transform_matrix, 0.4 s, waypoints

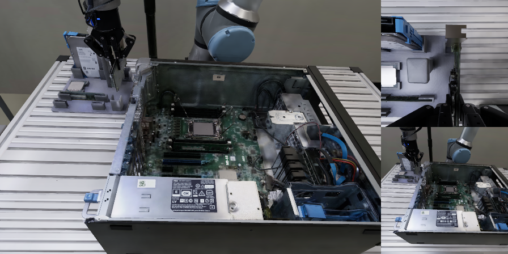R 163 -287 118, -6 2 -100, 3 100 2, 13. Camera 757 -111 482, -69 6 -72, 3 100 5
matrix: -0.998 0.033 -0.056 0.163 0.032 0.999 0.021 -0.287 0.056 0.019 -0.998 0.118; gripper: 0.013

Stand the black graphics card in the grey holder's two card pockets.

matrix: -0.998 0.032 -0.057 0.162 0.031 0.999 0.020 -0.287 0.057 0.018 -0.998 0.107; gripper: 0.000
